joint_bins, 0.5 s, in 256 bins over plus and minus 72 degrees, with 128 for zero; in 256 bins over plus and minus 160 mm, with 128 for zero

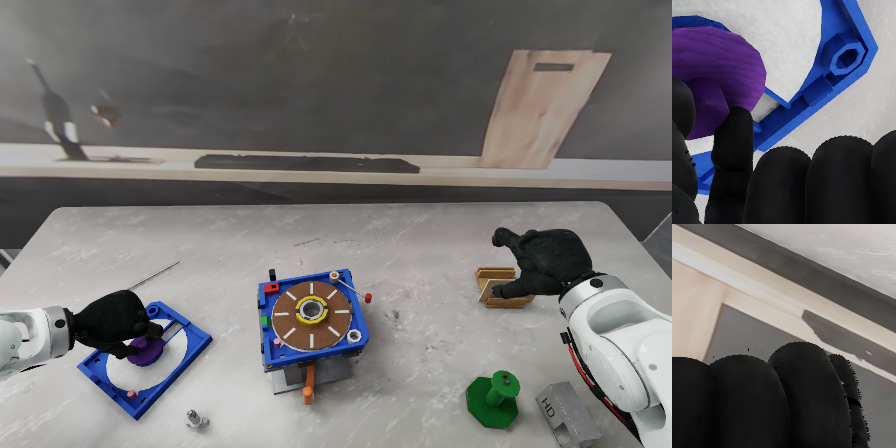R joints -105 -50 95 -116 -70 -2 15, 480 -306 224, 38 37 -85, -93 16 -34, 67, tips -23 -108 192, -6 -194 204, 2 -129 114, 45 -151 89, 21 -128 75. L joints 82 -32 -66 -73 90 -37 27, 431 366 42, -7 -11 -99, 85 -52 0, 18, tips -19 146 203, -19 164 190, -16 130 115, -2 131 104, 11 127 98. Camera 86 -10 711, 72 0 -70, 1 -100 1

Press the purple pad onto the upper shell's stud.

128 128 128 128 128 128 128 179 128 128 128 128 128 128 128 128 128 128 128 128 128 128 128 127 127 129 130 130 129 130 0 128 128 128 128 128 128 128 128 128 128 128 128 128 128 128
